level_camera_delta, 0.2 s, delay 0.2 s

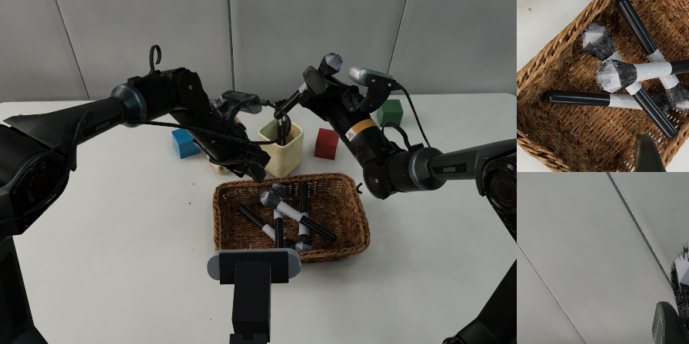R 99 507 667, -45 -13 89, 73 53 44, 18. L -15 632 559, 48 88 7, 71 -34 -62, 40. Camera 834, 0 75 66, 100 0 0

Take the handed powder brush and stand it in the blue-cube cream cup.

R500500500500500500482 L499510486519535510501
